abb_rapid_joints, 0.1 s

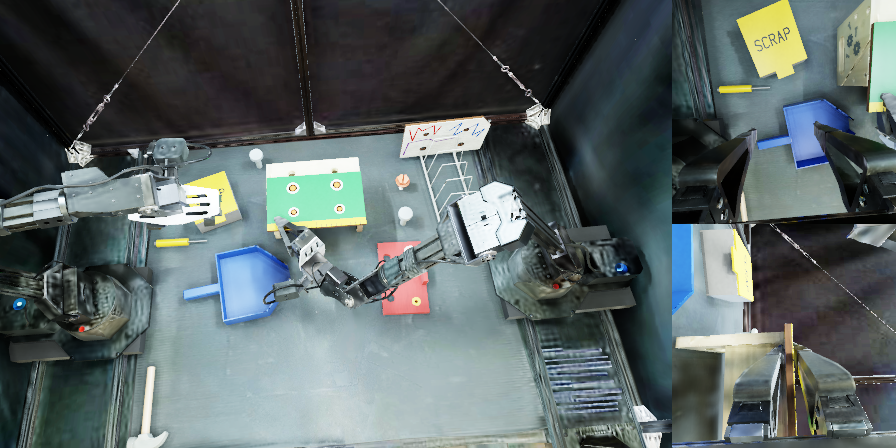R joints 5 36 16 -119 70 58, 127 76 131, 75 66 0, 0 1 100, 7. L joints 11 -21 28 19 79 -82, 111 232 209, 32 0 -95, -2 -100 -1, 58. Camera -287 -20 983, 42 -2 -91, -9 -100 -2
T_ROB_R: MoveAbsJ [5.4,35.8,16.5,-119.0,69.6,58.0], vmax, fine, tool0;
T_ROB_R: g_MoveTo 6.8;
T_ROB_L: MoveAbsJ [11.0,-20.8,28.3,18.8,79.1,-81.6], vmax, fine, tool0;
T_ROB_L: g_MoveTo 58.3;

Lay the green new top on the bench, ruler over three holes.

T_ROB_R: MoveAbsJ [5.4,35.9,16.4,-119.0,69.6,58.1], vmax, fine, tool0;
T_ROB_R: g_MoveTo 45.5;
T_ROB_L: g_MoveTo 59.0;
